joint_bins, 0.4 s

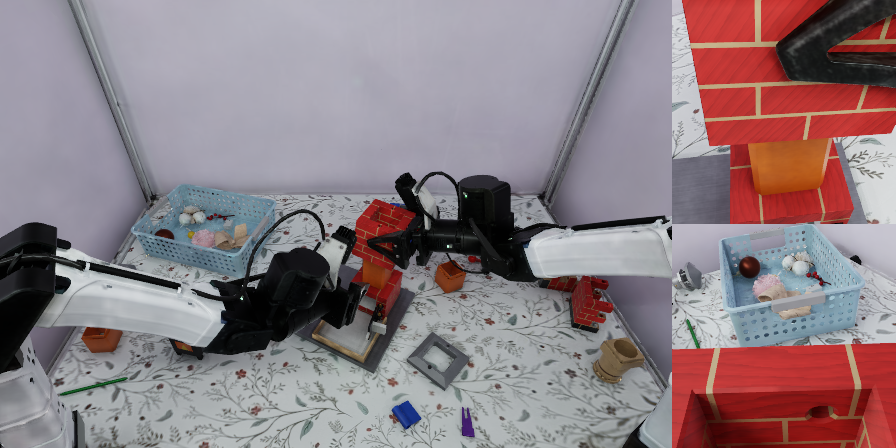R joints 33 99 57 23 -29 -5, 362 -62 205, 43 86 -28, 88 -47 -7, 82. L joints -63 99 53 19 -24 -12, 279 5 164, 74 -55 -39, -60 -80 0, 63. Camera -184 17 678, 77 1 -64, 1 -100 -1

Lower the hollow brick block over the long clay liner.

132 129 131 123 131 123 188 128 128 128 128 128 128 174
